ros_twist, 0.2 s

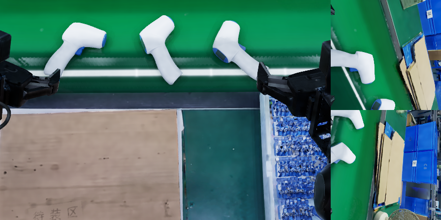R 478 -235 172, 87 18 -46, 21 -98 0, 107. L 524 236 75, 75 -33 -58, -43 -90 -4, 107. Camera 145 -5 841, 33 -2 -94, -1 -100 1

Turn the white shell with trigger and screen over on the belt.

right_twist: {linear: {x: 0.023, y: 0.011, z: -0.009}, angular: {x: 0.01, y: -0.07, z: -0.05}}
right_gripper: {position: 0.107}
left_twist: {linear: {x: 0.016, y: -0.001, z: -0.032}, angular: {x: 0.08, y: 0.22, z: -0.22}}
left_gripper: {position: 0.107}
